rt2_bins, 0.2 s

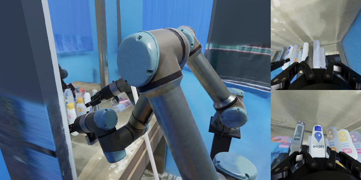R 749 -34 112, 82 28 -50, -33 95 0, 71. L 668 220 123, 83 -24 -50, 28 96 0, 67. Camera 92 791 645, 36 -84 -41, -92 -40 0

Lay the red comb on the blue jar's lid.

0 125 127 130 128 128 127 47 128 128 128 128 128 128 59
